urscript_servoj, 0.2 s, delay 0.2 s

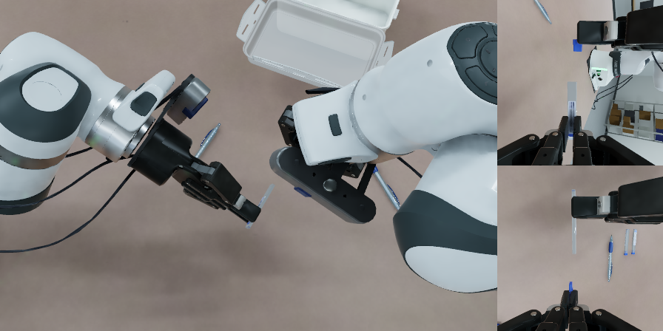R joints 60 -3 -4 -147 0 167 -96, 314 -78 180, 24 32 -91, 42 81 40, 3. L joints 26 60 -78 -139 -38 167 33, 233 -9 164, -43 -81 -40, -24 -33 92, 10. Camera 0 -3 799, 43 -1 -90, 0 -100 1
servoj([1.0476, -0.0547, -0.0717, -2.5585, 0.0019, 2.9167, -1.6804]) # right
rq_move(245) # right
servoj([0.4587, 1.0436, -1.3615, -2.4201, -0.6653, 2.9125, 0.5768]) # left
rq_move(227) # left

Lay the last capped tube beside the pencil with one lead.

servoj([1.0545, -0.0258, -0.0419, -2.5495, -0.0626, 2.9376, -1.5643]) # right
rq_move(255) # right
servoj([0.4605, 1.0436, -1.3616, -2.4234, -0.6654, 2.9134, 0.5776]) # left
rq_move(230) # left
